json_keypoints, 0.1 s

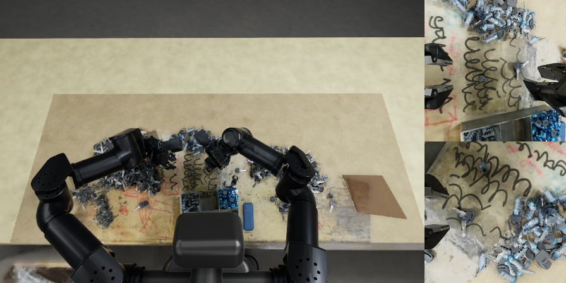R 442 -18 80, 8 6 -99, 61 -80 0, 37. L 450 165 104, -1 -41 -91, -100 -4 3, 29. Camera 24 -17 1225, 43 1 -90, 1 -100 0
{"right": {"points": [432.3, -25.4, 199.3, 425.0, 4.4, 79.8, 459.6, -41.2, 80.0]}, "left": {"points": [450.8, 213.6, 214.0, 425.2, 164.1, 104.9, 474.5, 166.0, 103.7]}}

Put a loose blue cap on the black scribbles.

{"right": {"points": [416.1, -33.6, 212.2, 401.0, -8.3, 92.3, 447.4, -43.1, 93.2]}, "left": {"points": [459.4, 244.0, 228.9, 435.0, 194.7, 119.4, 484.5, 197.1, 118.5]}}
